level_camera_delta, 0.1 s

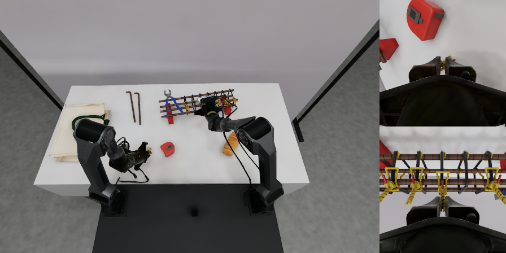R 90 849 635, -17 50 85, -98 0 -20, 6. L -200 942 395, 31 79 53, -33 61 -72, 7. Camera 1003, 1 86 51, 100 -1 0

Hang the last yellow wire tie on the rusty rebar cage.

R501505500502500500495 L500498503500500500493
